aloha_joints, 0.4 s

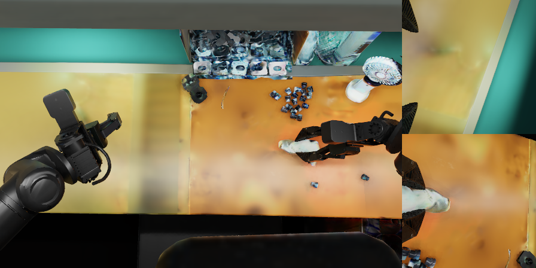R joints -24 -55 64 -80 -7 -4 43, 310 -228 45, -2 53 -84, 100 4 0, 30. L joints 11 54 -26 -114 87 15 59, 357 329 114, 48 21 -85, 39 -92 0, 95. Camera 165 42 988, 19 0 -98, 1 -100 0
[0.191, 0.935, -0.446, -1.994, 1.517, 0.263, 1.030, 1.00, -0.418, -0.958, 1.120, -1.394, -0.116, -0.068, 0.751, 0.32]

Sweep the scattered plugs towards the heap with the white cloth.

[0.191, 0.935, -0.446, -1.994, 1.517, 0.263, 1.030, 1.00, -0.304, -1.091, 1.143, -1.446, 0.108, -0.356, 0.779, 0.00]
